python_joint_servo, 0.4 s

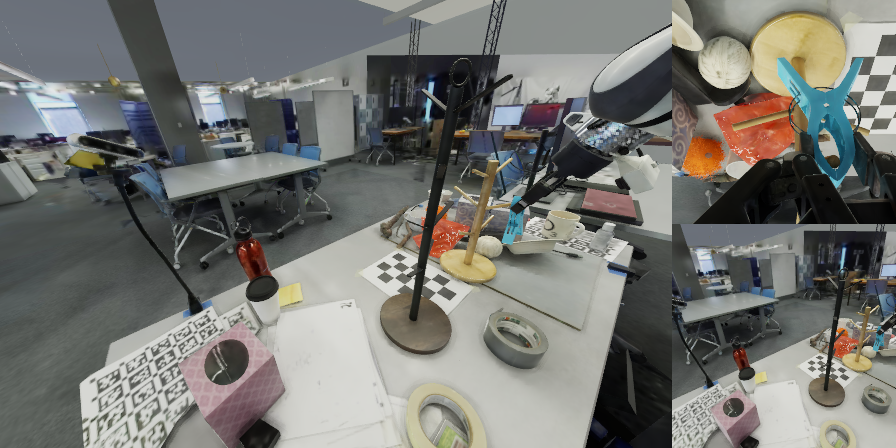R joints 1 17 -23 -122 44 160 -56, 617 -253 255, 47 -2 -88, 5 100 0, 32. Camera 519 408 489, 70 -54 -46, -63 -77 -6
arm.servo_j([0.012, 0.292, -0.400, -2.138, 0.774, 2.790, -0.976])
arm.gripper.move(0.032)

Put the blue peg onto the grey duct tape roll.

arm.servo_j([0.028, 0.246, -0.423, -2.169, 0.720, 2.785, -0.928])
arm.gripper.move(0.000)
